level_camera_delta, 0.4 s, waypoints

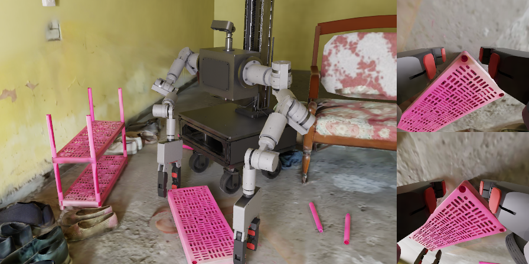R -161 974 1701, -4 98 -21, 52 20 83, 106. L 196 973 1176, 1 100 1, -55 1 -83, 106. Camera 1042, 0 34 94, 100 0 0

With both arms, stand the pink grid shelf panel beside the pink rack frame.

R500505500500500500499 L500505500500500500500
